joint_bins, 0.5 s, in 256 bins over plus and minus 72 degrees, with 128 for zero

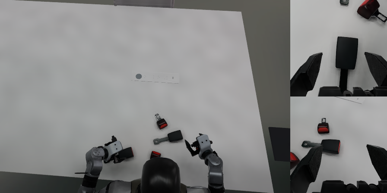R joints -4 -28 -26 -55 24 81 33, 258 -165 143, 76 39 -53, 46 -89 0, 73. L joints 12 47 17 -32 -3 35 -74, 187 173 69, 29 -60 -74, -89 -45 2, 72. Camera -2 51 1121, 43 3 -90, 7 -100 1

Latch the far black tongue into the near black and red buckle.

65 143 177 205 173 133 49 224 128 132 123 129 125 126 133 225
